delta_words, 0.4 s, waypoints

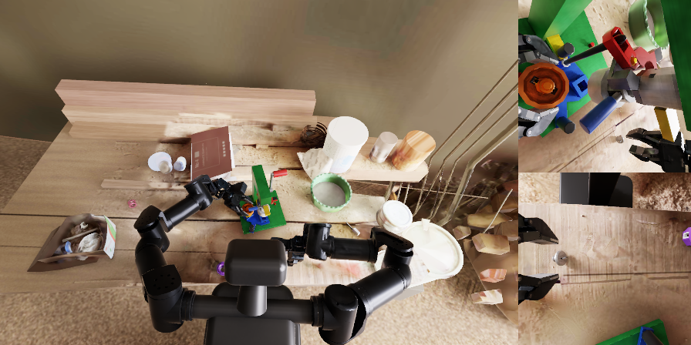R 148 1223 368, -26 97 -1, 3 1 100, 41. L -31 1192 592, 68 70 -20, -28 0 -96, 58. Camera 1276, 2 83 56, 100 -2 0

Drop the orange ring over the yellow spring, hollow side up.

R right 0 open 1 L down 4 near 1 ccw 4 tipleft 1 close 14
